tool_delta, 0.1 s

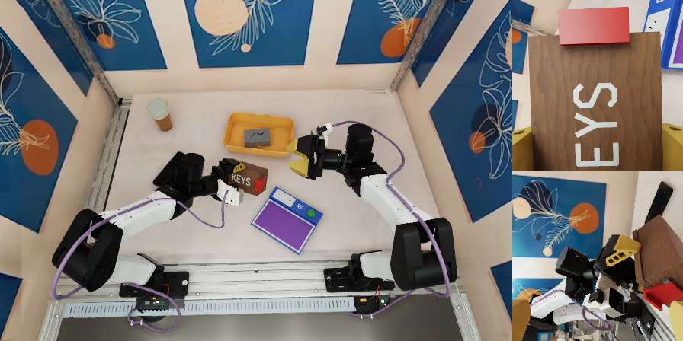R 89 713 460, -98 12 17, 13 99 5, 92. L -65 819 451, 80 43 41, -11 79 -61, 76. Camera 961, -2 86 51, 100 2 0

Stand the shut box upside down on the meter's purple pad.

R500500500500500500501 L535458482520513519489
